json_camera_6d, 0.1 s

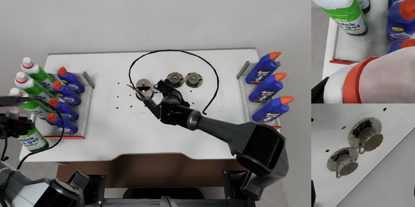R 75 -43 775, 13 -30 94, -65 -75 -15, 91. L -453 66 617, -14 -4 99, 99 -3 14, 65. Camera 862, -3 -41 -91
{"right": {"position": [0.075, -0.043, 0.775], "rotation": [-0.751, 0.593, 0.290, -0.648, -0.747, -0.152], "gripper": 0.091}, "left": {"position": [-0.453, 0.066, 0.617], "rotation": [-0.029, -0.999, -0.042, 0.990, -0.034, 0.140], "gripper": 0.065}}

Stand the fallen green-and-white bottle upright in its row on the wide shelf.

{"right": {"position": [0.075, -0.043, 0.775], "rotation": [-0.751, 0.593, 0.290, -0.648, -0.747, -0.152], "gripper": 0.092}, "left": {"position": [-0.506, 0.039, 0.659], "rotation": [0.072, -0.978, -0.196, 0.997, 0.075, -0.007], "gripper": 0.025}}
